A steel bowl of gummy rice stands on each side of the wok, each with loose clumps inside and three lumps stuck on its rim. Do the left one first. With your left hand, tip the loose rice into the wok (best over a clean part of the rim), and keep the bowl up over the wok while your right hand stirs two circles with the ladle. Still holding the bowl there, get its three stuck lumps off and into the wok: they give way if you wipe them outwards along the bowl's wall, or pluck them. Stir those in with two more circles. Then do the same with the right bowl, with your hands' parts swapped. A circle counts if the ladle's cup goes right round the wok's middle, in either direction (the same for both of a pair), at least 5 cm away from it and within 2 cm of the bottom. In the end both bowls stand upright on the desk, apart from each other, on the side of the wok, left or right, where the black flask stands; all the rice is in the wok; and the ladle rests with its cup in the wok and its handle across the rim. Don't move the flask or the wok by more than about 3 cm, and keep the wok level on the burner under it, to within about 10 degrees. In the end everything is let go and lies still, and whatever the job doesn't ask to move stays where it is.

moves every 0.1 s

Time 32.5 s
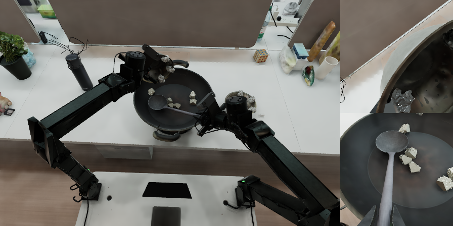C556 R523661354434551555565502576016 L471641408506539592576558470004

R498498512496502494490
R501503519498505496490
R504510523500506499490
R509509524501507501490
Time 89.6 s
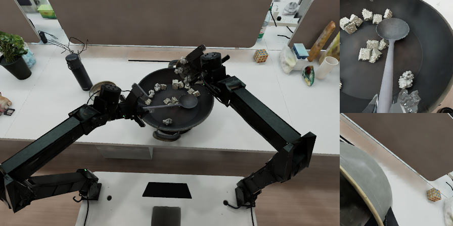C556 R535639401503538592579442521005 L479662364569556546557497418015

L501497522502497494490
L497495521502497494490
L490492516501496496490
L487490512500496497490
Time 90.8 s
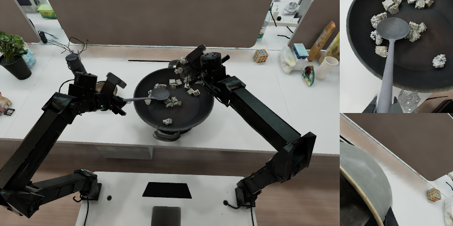C556 R535639401503538592579442521005 L456652364550569553574497433015

L500484469493507503490
L504486469493509503490
L510489471495511501490
L515492473496512500490
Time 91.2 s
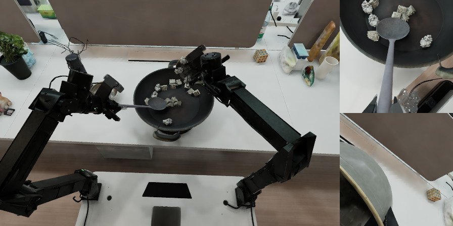C556 R535639401503538592579442521005 L455648354548576544570498428015

L521495477498513498490
L524497480500514496490
L528501486502513493490
L531504491503513491490
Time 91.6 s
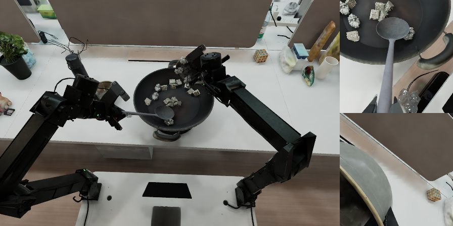C556 R535639401503538592579442521005 L461649348553576539560499420015

L529504497503511490490
L526503498502510490490
L520491496494504485490
L516479493486499481490
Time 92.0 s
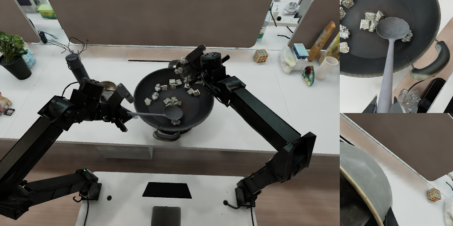C556 R535639401503538592579442521005 L466650348560571536558493419015

L513472492476493473490
L510471491470489468490
L508480489465486464490
L506487487462485461490
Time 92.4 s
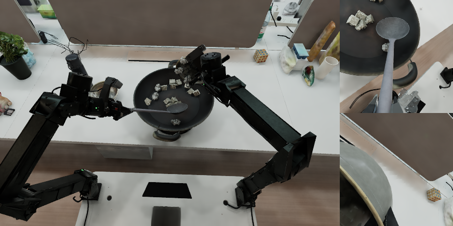C556 R535639401503538592579442521005 L465644347575560528564446445015

L504493488461485459490
L504494489462485459490
L504493490465487460490
L504491490468488462490
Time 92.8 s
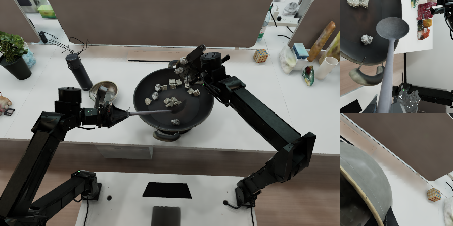C556 R535639401503538592579442521005 L464648344588538530540408498015

L505490491471490465490
L506489492473491467490
L507488494473491469490
L508488495473491470490
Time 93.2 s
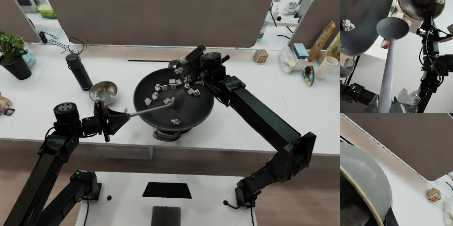C556 R535639401503538592579442521005 L465648343590517539501407538015

L509489497472489470490
L510490498471488470490
L510489500473488471490
L509489501475489473490
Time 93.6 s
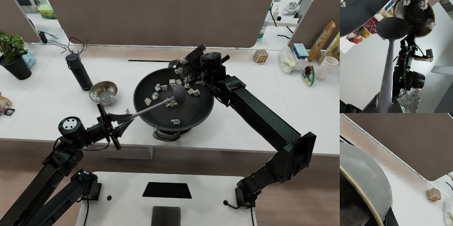C556 R535639401503538592579442521005 L468647343585506553463434565015

L507490501477489475490
L507490500479490476490
L506490500484492480490
L505490500488494484490
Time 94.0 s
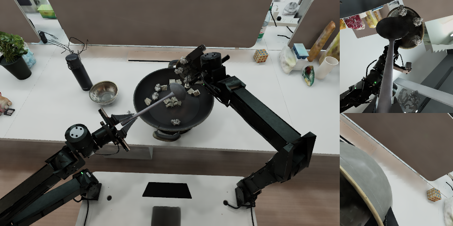C556 R535639401503538592579442521005 L470647344576504565440463571015

L504490499494498489490
L504490497499502493490
L505489496502504495490
L506489495503505496490
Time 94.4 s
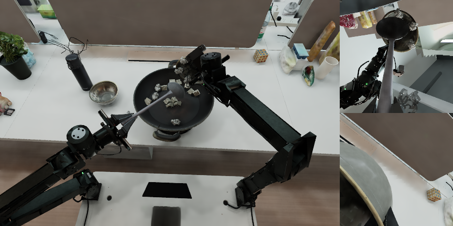C556 R535639401503538592579442521005 L470647344573504568436470570015

L506489495503505496490
L506489495503505497490
L506490495503505497490
L506490495503505497490
L506489495503505496490
L506489495503505496490
L506489495503505496490
L506490495503505497490
L505490495503505497490
L516483500503506497490
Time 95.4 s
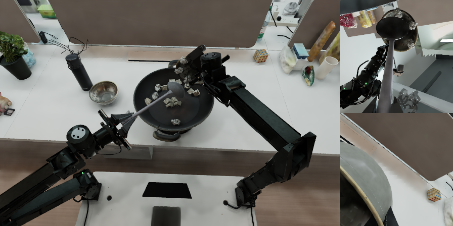C556 R535639401503538592579442521005 L470647344573504568436470570015

L527476506504508497490
L530470513505507496490
L529467517506505495490
L526472519505504495490
